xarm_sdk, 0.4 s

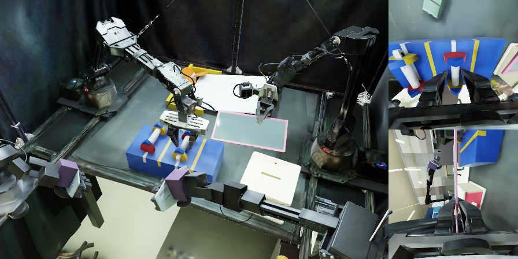R -59 -211 161, -97 12 -19, 19 0 -98, 3. L -197 0 104, -2 0 -100, 5 -100 0, 35. Camera -799 -279 800, 68 27 -68, 37 -93 0
right.set_servo_cartesian([-59.4, -211.4, 161.2, -101.0, -1.4, 83.3])
right.set_gripper_position(45)
left.set_servo_cartesian([-196.7, -0.5, 104.5, -179.9, 0.9, 2.7])
left.set_gripper_position(480)

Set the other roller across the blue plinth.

right.set_servo_cartesian([-59.4, -211.4, 161.5, -101.0, -1.3, 83.3])
right.set_gripper_position(0)
left.set_servo_cartesian([-197.4, -1.8, 106.6, -180.0, 1.0, 2.7])
left.set_gripper_position(485)
